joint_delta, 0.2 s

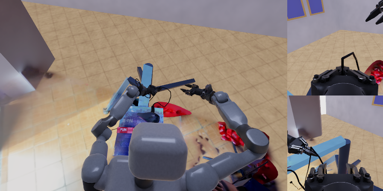R joints 35 26 -85 73 82 -5 -35, 695 -271 144, 61 64 -47, 72 -69 1, 55. L joints 6 -79 18 -49 -21 14 36, 733 -109 62, 48 -79 -38, -87 -47 -10, 5. Camera -108 -5 1193, 56 3 -83, 5 -100 0

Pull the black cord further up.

L488518507450518492499495
